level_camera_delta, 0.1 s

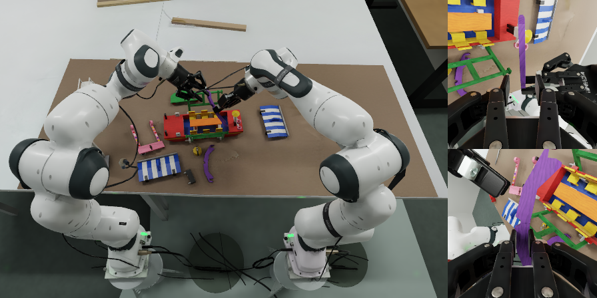R -11 885 635, -74 63 -23, 47 73 49, 19. L -66 852 676, 67 73 -11, 74 -64 22, 36. Camera 1126, 2 89 46, 100 -2 0

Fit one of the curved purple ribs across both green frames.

R499501501499500500481 L500500500500500500499
